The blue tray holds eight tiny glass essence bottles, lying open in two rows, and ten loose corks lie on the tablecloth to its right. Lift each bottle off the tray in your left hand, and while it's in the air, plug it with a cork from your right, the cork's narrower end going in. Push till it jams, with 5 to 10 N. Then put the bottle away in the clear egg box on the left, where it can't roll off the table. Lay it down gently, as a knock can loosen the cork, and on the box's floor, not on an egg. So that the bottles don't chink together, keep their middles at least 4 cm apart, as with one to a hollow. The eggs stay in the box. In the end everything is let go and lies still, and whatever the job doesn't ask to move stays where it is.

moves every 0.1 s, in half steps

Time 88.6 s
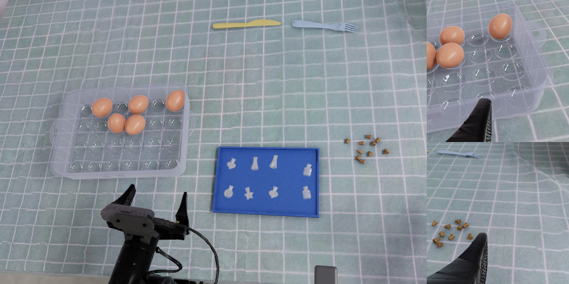C564 R572679298493535594600505505100 L435686306513537592598511482100

R494496500490498503460 L506494502492502497460
R488492503482496503460 L514490503483506493460
R481482509468492504460 L525480510471510490460
R475474514460490507460 L533470516465512486460
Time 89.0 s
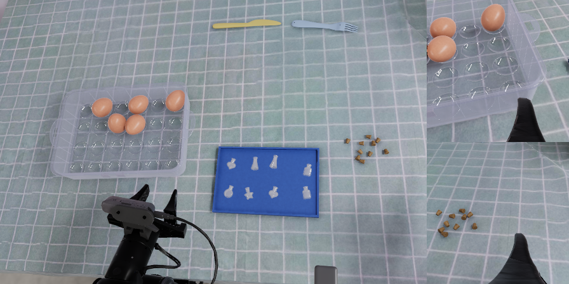C564 R570679298491546588600507507044 L436685307516546587597508478043

R469476522456490507462 L542470523459512485472
R470482526454492507479 L546474527457510485490
R470490534454494503494 L552482530455508489500
R469496538452494501500 L557486534455506491500
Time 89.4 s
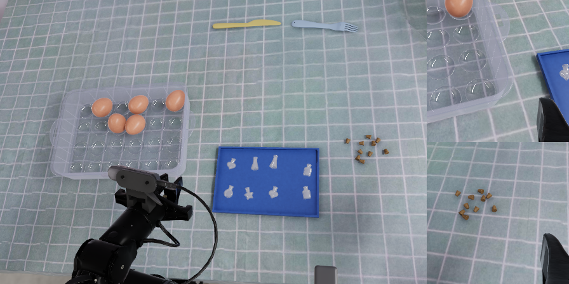C564 R565676303484568572599513509015 L444681311526565572595494471025

R471504544452496499500 L559494540454504497500
R469510546454496497500 L561498542454502503500
R467520548456496495500 L571508541456502505500
R465526549456498495500 L575516539458502507500
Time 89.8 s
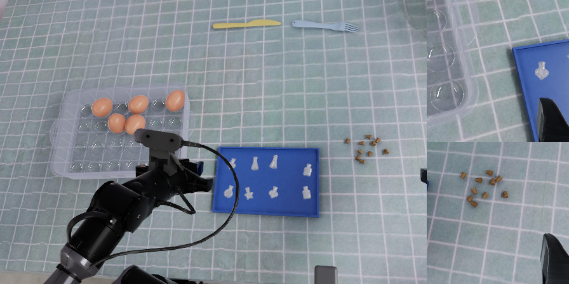C564 R560678311484585550599514508015 L455681318527581552595488471025

R476520536468498494500 L554514528470500506500
R478524532472498494500 L556520524473500510500
R476530532469498492500 L564528522471500512500
R474532534469498492500 L564526524473500512500
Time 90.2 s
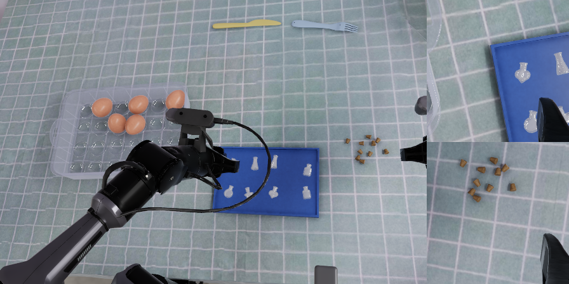C564 R556684316487594533599512506015 L465686322522591536595488472025

R474538532471500492500 L564534520475498514500
R474544530471498490500 L567538515477498516500
R474548530469498490500 L569544513477498516500
R483530519479500491500 L545530509485498511500
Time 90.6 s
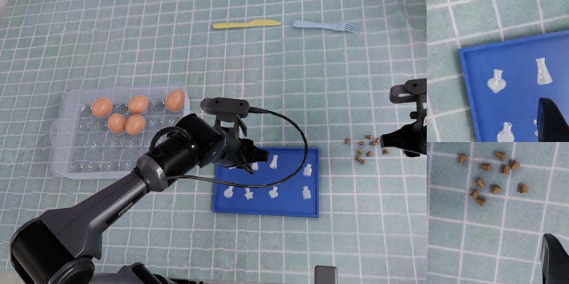C564 R552691321491598516600508505015 L476692324515596524596492474025

R485530515483500491500 L538528503487498511500
R485530513483500491500 L536526501489498511500
R485532513483498491500 L538528501489498513500
R487528511485498493500 L532526502491500511500
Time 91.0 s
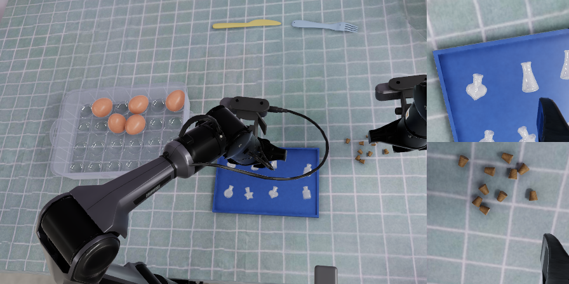C564 R549697324495600508600505505015 L482697325509598517597496475025

R492520507488500495500 L524518502493500509500
R492516507490500495500 L520516501494500506500
R494514504492500495500 L518514501494498506500
R494514504494500494500 L516514499494498506500
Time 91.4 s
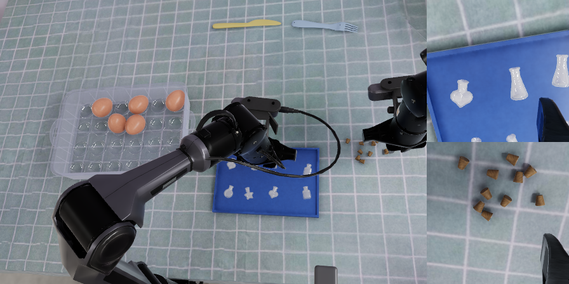C564 R548700325497600502600503504015 L485700325506599514597498475025

R494514504494498494500 L514512499496500506500
R494512504494498494500 L514512499496500506500
R494512504494498496500 L514512499496500506500
R496508502494500496500 L512508501498500506500
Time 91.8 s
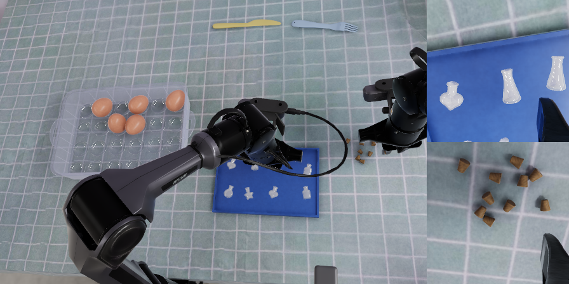C564 R547702326499600499600501505015 L487702324504599512597499475025

R498504502 L506504502
hold
hold
hold
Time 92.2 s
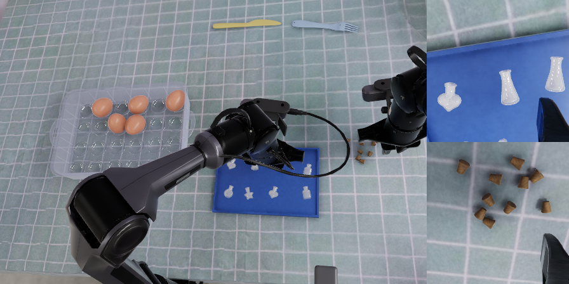C564 R547703326499600498600501505015 L488702324503599512597500474025

hold
hold
hold
hold
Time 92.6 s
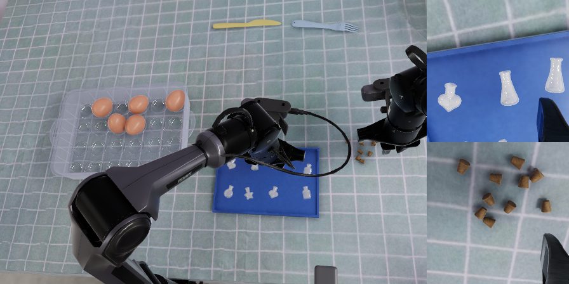C564 R547703326500600498600500505015 L488702325502599512597501475025

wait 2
R500506502500486500500 L504506502
R502510504500474500500 L508510503498502500500
R502530504500476500500 L506528504
R502550504502484500500 L504544504
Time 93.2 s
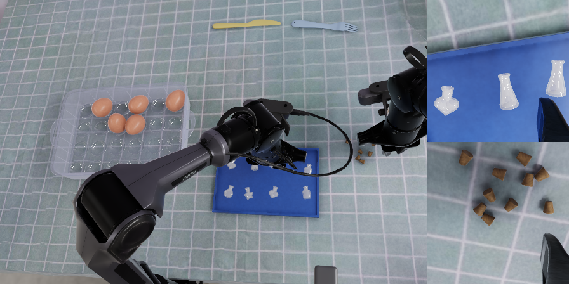C564 R547705326501600496599500514015 L488705325501599511597502474025

R502556504502494500500 L502548502
R502556500 L500550502
R502544500 L498540502
R502534500 L498532502
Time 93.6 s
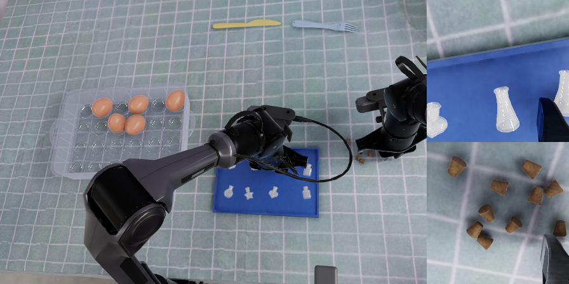C564 R547713326501600496599500515015 L489711325501599511596502473025

R502522498 L496520502
R502512498 L496512500
R502508496 L496508500
R502506496 L496508500
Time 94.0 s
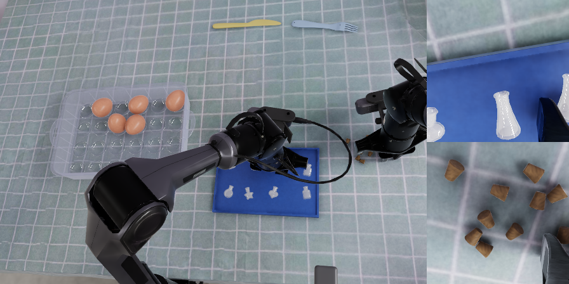C564 R547714326501600497599500515015 L489712325501599511596502473025

R502506496 L496506500502500498495
R502506496 L496506500502500498495
R502504498 L498504500500500500492
L498500502500500500492
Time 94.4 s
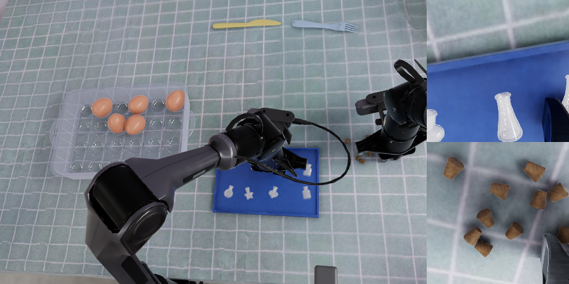C564 R548715326501600497599500515015 L489713325502599511596502473016

L498500502500500500492
L500500500500500500494
L500500500500500500495
L500500500500500500495
L500500500500500500506
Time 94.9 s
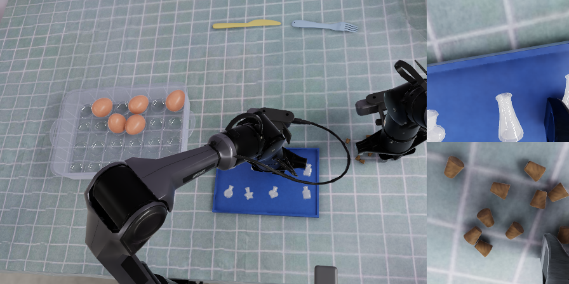C564 R548715326501600497599500516015 L489713325502599511596502473015

hold
L500490500
L500482500
L500480500
L500476502
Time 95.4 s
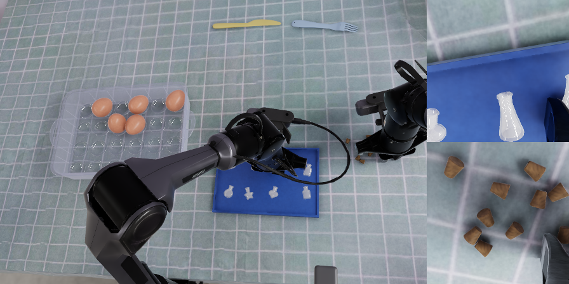C564 R548715326501600497599500516015 L488713325501599511596502474015

L502470502
L504468502
L504466502
L504466502
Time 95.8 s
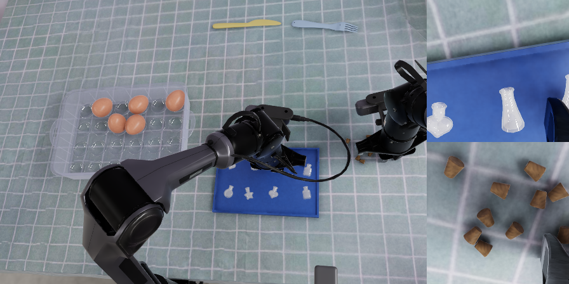C564 R548715326501600497599500516015 L488710325501599512597502474015

L504472500
L506478500
L506482500
L506484500
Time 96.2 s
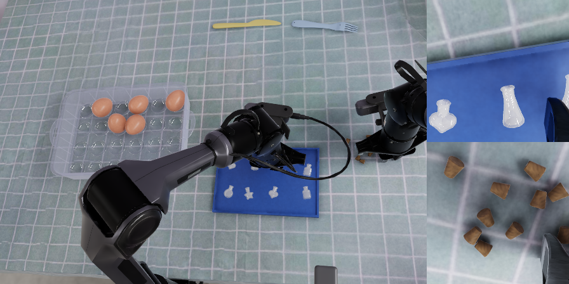C564 R548715326501600497599500516015 L488709325501599512596502474015

L506484500
L506484498
L506488498
L504492498
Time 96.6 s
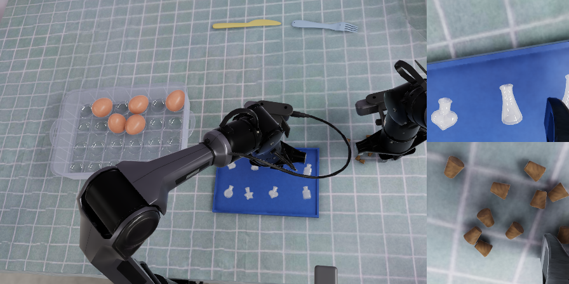C564 R548715326501600497599500516015 L488707326501599512596502474015

L504496498
hold
hold
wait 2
R500506498 L495494492506504494500
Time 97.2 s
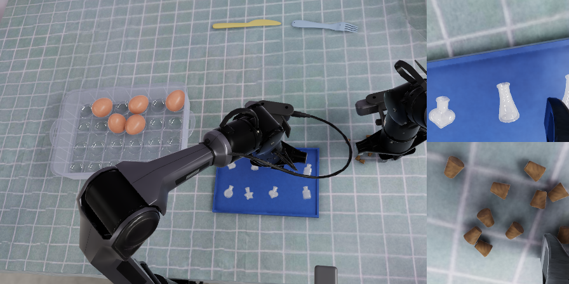C564 R548715326501600497599500516015 L489706325502599512596502473015

R500510498 L489488487511508489500
R500510500 L480482475519514481500
R500508500 L478480471524518476500
R500508500 L478478471528520472500
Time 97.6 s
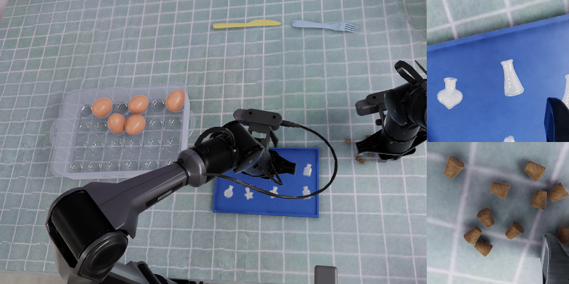C564 R548715326501600498599500516015 L485702320513597520594494468015

R500508500 L478476473532520472500
R500508500 L480476475532520472500
R500508500 L483478479530516476500
R500508500 L487484485525514480500
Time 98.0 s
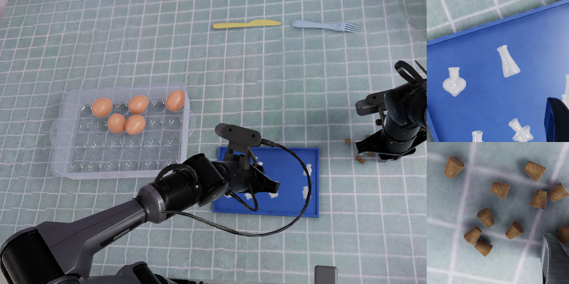C564 R548715326501600498599500516015 L481698316530589533589485458015

R500508500 L491488489521512485500
R500508500 L491490491517510487500
R500508500 L491492493517508489500
R500508500 L492494495515506489500
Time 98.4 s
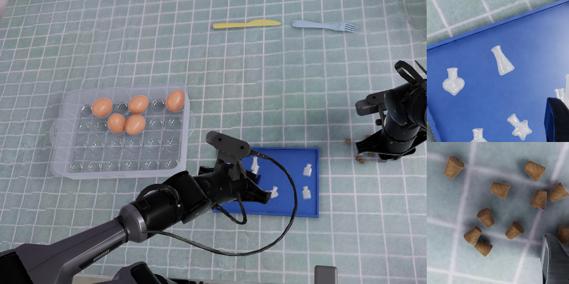C564 R548715326501600498599500516015 L480695313539584539586483452015

R500508500 L492494495515506489500
R500508500 L491494493515506489500
R500508500 L494496494513504491500
R500508500 L496498498508504495500
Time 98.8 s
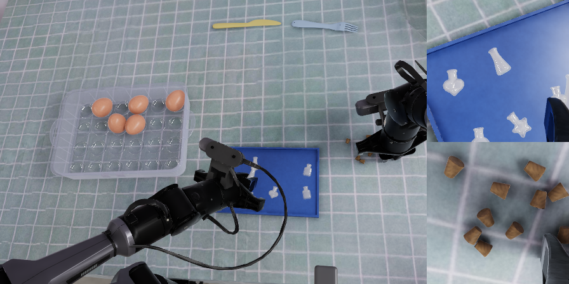C564 R548715326501600498599500516015 L479694312544579543584482449015

R500508500
R500508500 L500502502
R500508500 L500504502
R500508500 L500504502
